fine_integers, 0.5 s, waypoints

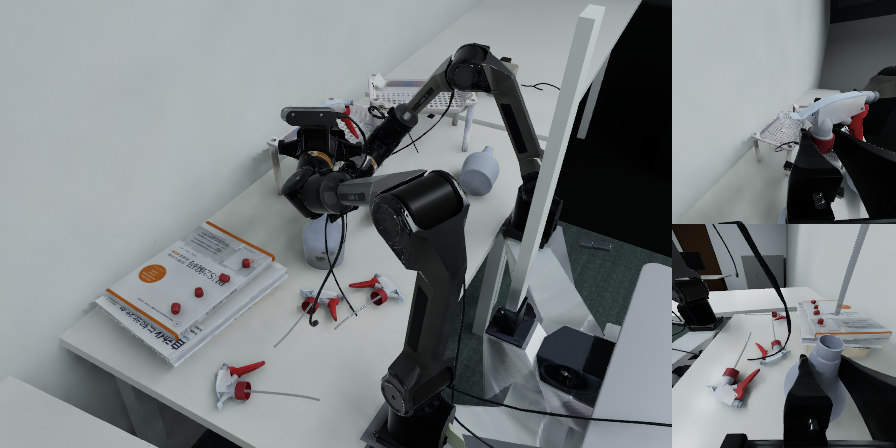R 343 -2 121, 6 96 -28, 100 -6 1, 35. L 336 5 316, 45 -89 -3, -89 -45 0, 30. Camera -174 795 834, 41 -67 -62, -85 -52 0
34267,-195,12090,-14657,-13925,-11096,3528,33601,525,31551,15714,-9622,15294,3045

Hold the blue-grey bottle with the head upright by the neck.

34226,-220,11807,-14735,-13985,-10937,0,34158,556,28319,15744,-9595,15146,2714
